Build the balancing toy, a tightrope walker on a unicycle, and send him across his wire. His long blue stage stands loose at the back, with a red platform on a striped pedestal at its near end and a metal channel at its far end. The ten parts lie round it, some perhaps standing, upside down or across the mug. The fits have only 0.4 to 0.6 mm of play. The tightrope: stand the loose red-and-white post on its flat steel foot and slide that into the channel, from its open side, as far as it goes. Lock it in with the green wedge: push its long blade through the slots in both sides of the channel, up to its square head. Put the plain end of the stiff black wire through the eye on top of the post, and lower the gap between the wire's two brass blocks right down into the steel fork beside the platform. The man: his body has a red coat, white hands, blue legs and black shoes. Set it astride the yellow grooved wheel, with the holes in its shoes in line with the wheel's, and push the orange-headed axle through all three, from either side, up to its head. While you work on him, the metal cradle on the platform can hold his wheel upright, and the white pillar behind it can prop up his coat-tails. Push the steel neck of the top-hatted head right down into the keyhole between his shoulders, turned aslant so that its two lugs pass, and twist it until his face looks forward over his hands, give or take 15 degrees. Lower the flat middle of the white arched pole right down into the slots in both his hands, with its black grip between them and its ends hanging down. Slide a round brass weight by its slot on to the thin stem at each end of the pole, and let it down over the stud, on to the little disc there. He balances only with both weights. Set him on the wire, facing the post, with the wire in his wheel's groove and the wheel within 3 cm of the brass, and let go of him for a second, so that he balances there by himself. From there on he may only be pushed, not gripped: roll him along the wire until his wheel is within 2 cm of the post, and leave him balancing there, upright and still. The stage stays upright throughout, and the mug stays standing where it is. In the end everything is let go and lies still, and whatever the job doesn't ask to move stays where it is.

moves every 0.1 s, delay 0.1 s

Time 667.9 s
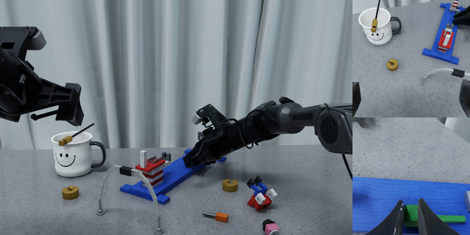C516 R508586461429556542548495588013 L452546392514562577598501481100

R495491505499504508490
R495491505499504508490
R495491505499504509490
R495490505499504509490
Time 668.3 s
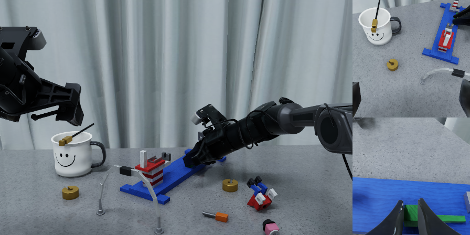C516 R508586461429556543548495587013 L452546392514562577598501481100

R496491504499504508490
R496491503499503506490
R497492502500502505490
R497493501500501503490
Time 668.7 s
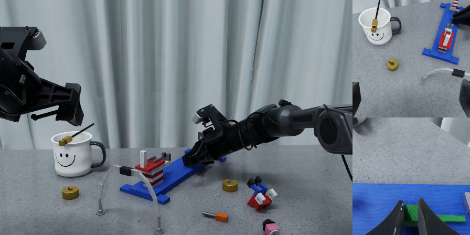C516 R507586462428553544551498586013 L452546392514562577598501481100

R498494500
R498496499
R498496499
R499496499
R499497499
R499497500
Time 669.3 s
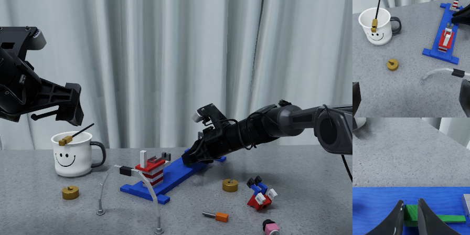C516 R507586462427552545552500585013 L452546392514562577598501481100

R499497500
R500497500
R500497500
R500498500
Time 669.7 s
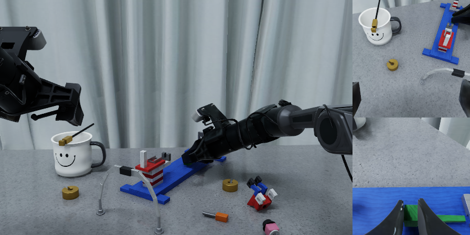C516 R507586462427552545553500585013 L452546392514562577598501481100

R499498500
hold
hold
hold
hold
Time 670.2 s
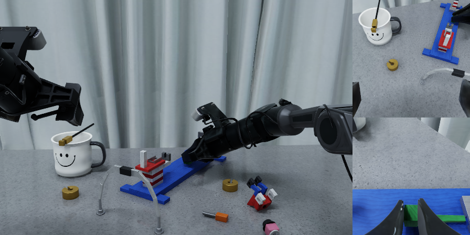C516 R507585462427552545553500585013 L452546392514562577598501481100

R501502500
R502503501498499500490
R503504503
R504506504
R505509503
R505510503
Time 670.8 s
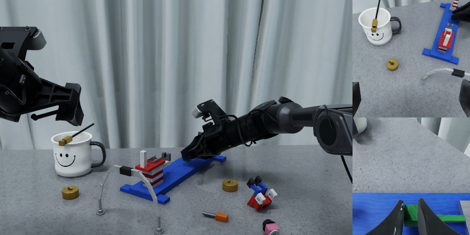C516 R507584463427551545552499586013 L452546392514562577598501481100

R504509502
R503508502
R503507501
R503507501
R502506501
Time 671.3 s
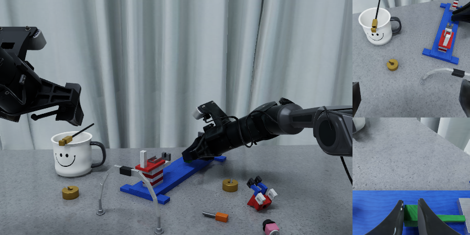C516 R508585463427552544552500586013 L452546392514562577598501481100

R502505501
R501503501
hold
hold
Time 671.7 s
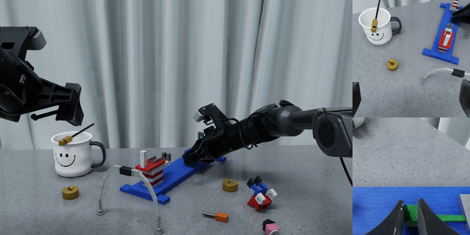C516 R508586463427552544552501586013 L452546392514562577598501481100

hold
R500502499500500501490
R499504498499500502490
R499505498
R498504498
R498503498
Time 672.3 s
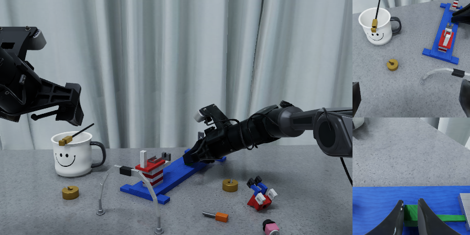C516 R508586463426552544552502585013 L452546392514562577598501481100

R498503498
R498503498
R498503498
R498503498
R498503498
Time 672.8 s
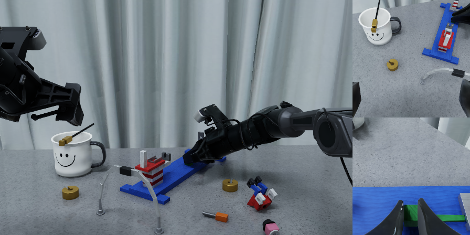C516 R508586463426551544552502586013 L452546392514562577598501481100

R498503498
R499503498
R499502498
R499502498
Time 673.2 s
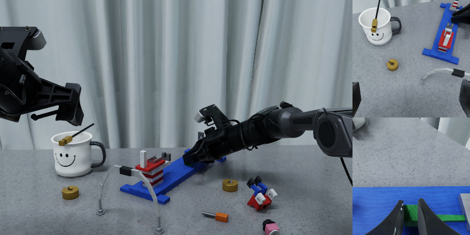C516 R508586463426551544552502586013 L452546392514562577598501481100

R499502499
R500502499
R500502499
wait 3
R499503500
R498505499
R498506499
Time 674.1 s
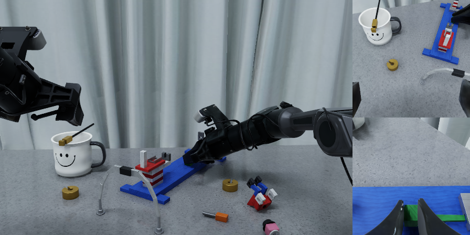C516 R508587463426551544552501586013 L452546392514562577598501481100

R498508498499500499490
R498507498
R499507499
R500507499
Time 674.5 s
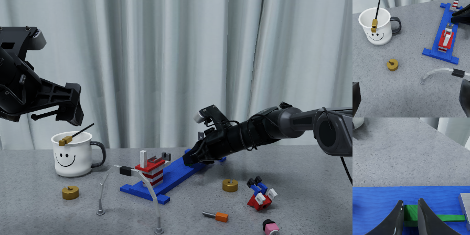C516 R508587463427551545552501585013 L452546392514562577598501481100

R501507500
R501507501
R502506502
R502506502
R501506503
R502506503
R502506504
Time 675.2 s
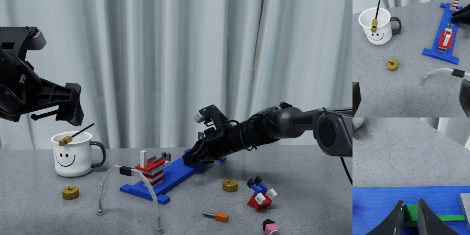C516 R508587463427551545552501585013 L452546392514562577598501481100

R502506504
R502506503
R502506503
R502506503
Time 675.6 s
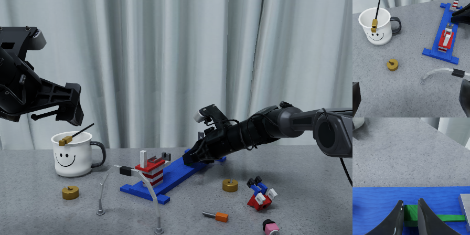C516 R508587464426551544552501586013 L452546392514562577598501481100

R502506504
R502506503
R502506503
R501506503
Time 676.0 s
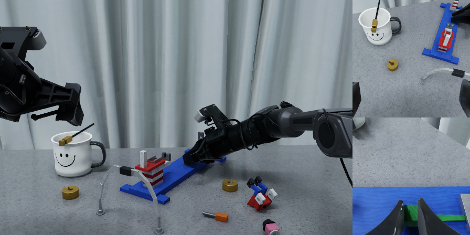C516 R508586464426551543551502586013 L452546392514562577598501481100

R501506503
R501506502
R501506502
R501506502
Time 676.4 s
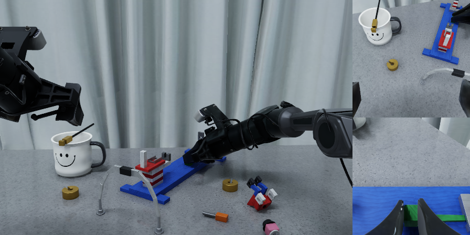C516 R508586464426551543551502586013 L452546392514562577598501481100

R500504501
R500503500
R499502499
R499501498
R498500497
R498499497
R499499497
R499498496
R499498496
R499498495
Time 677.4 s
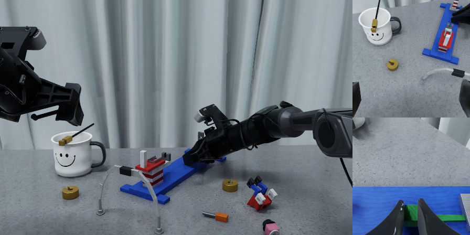C516 R508587464426552543551502586013 L452546392514562577598501481100

R499498496
R499498497
R499498497
R500497497
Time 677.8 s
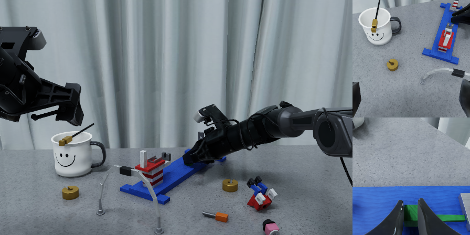C516 R508587463427552544552501585013 L452546392514562577598501481100

R500498498
R499498498
R500498499
hold
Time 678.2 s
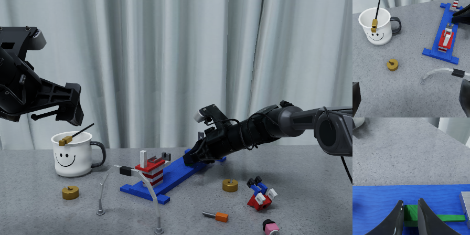C516 R508586463427552544552502585013 L452546392514562577598501481100

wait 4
R499499500
R499500500
R499500501
R499501501
R500501501
R501501502
R501501503
R502501503
R502501504
R502501505
R502501505
R503501506
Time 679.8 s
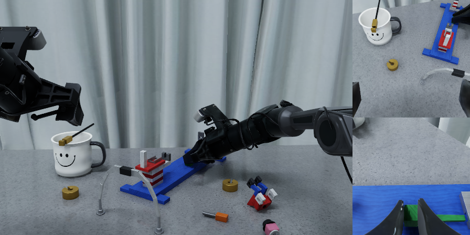C516 R508586463427552544552502585013 L452546392514562577598501481100

R503501505
R503501505
R503501504
R503501504
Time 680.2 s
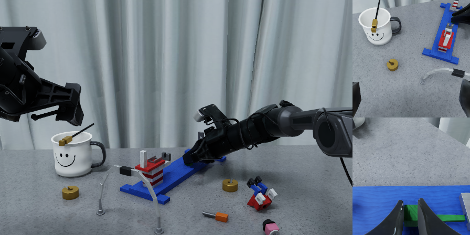C516 R508586463427552543552502586013 L452546392514562577598501481100

R503501504
R503501504
R503501504
R503501503
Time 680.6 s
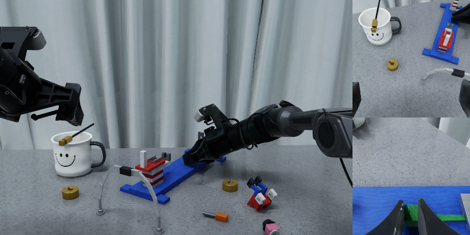C516 R508586464426552543551502586013 L452546392514562577598501481100

R502501503
R502501502
R502501501
hold
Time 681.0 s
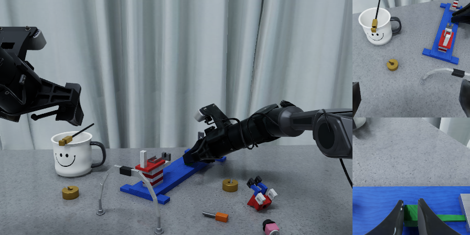C516 R508586464426552542551502586013 L452546392514562577598501481100

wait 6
R502500500
hold
R502501500
R502501500
R503501501
R503501502
R503500503
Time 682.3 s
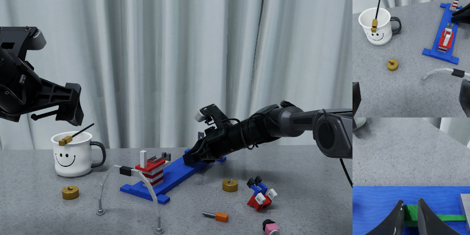C516 R508586464426552542550502586013 L452546392514562577598501481100

R504500503
R503500503
R503500503
R503500503
R503500503
R503500503
R503500503
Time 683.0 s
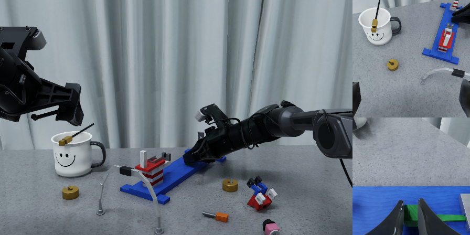C516 R508586464425552542550503586013 L452546392514562577598501481100

R503501503
R503500503
R503500503
R501500502
R500499500
R499500499
R498499498
R497500496
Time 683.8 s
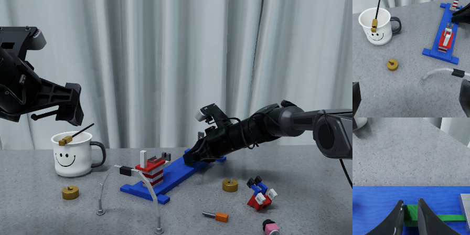C516 R508586464425552541550503587013 L452546392514562577598501481100

R496500494
R495500494
R494499493
R493499493
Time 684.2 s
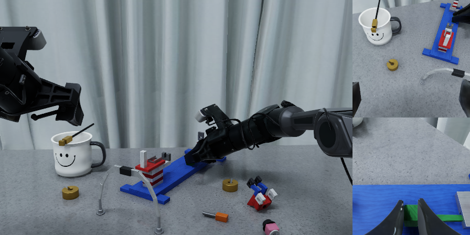C516 R509587464427552544552501586013 L452546392514562577598501481100

R493499493
R493499493
R493499493
R494499493
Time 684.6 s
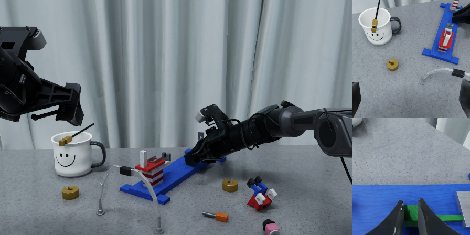C516 R509587464427552544552501585013 L452546392514562577598501481100

R494499494
R495499495
R496499495
R497500497
R499501499500497500490
R500501501
R501501502500497499490
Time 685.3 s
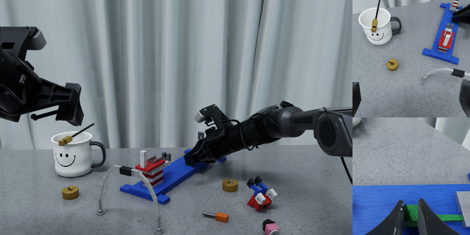C516 R509587464427552545553501585013 L452546392514562577598501481100

R503501505500497499490
R504502508
R506502510
R508502512
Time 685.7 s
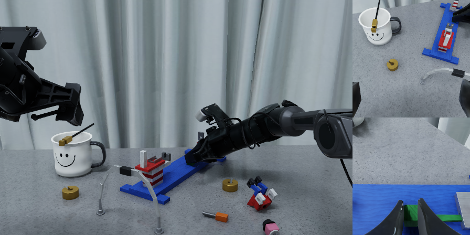C516 R509586464426553542550502587013 L452546392514562577598501481100

R509502513
R510502514501500499490
R510502515
R510502516
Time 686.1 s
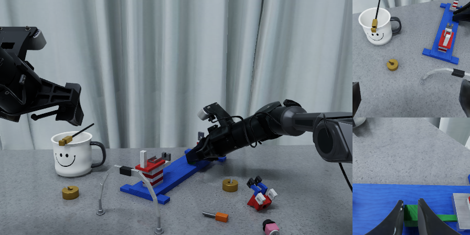C516 R510586465424553539547503588013 L452546392514562577598501481100

R511502517503503499490
R511503518504503499490
R512502520504504499490
R513501523505505499490
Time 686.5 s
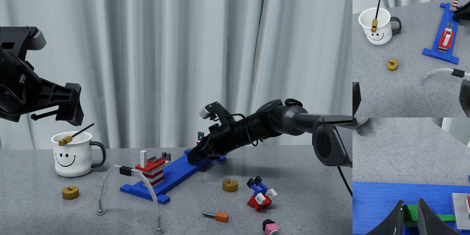C516 R510586466423554535544505589013 L452546392514562577598501481100

R514501522505506499490
R514501521505507499490
R514501520505507500490
R514502520505507500490
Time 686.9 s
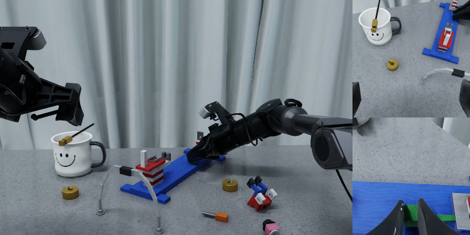C516 R510586466423554534543505590013 L452546392514562577598501481100

R514502520505507499490
R514502520504507499490
R514502520504507500490
R514501520505507500490
R512501518505508500490
R510500517506508500490
R509500515505508500490
